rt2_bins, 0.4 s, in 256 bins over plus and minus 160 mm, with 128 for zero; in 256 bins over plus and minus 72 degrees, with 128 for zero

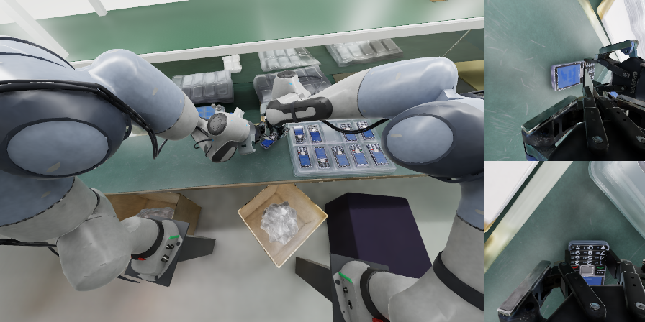R 600 -32 18, -4 0 -100, -56 -83 2, 50. L 517 29 106, 51 -36 -78, 64 -44 63, 3. Camera 57 -7 714, 45 16 -88, 19 -98 -8

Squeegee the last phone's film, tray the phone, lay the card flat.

0 128 128 128 128 128 128 228 135 124 121 128 128 128 255
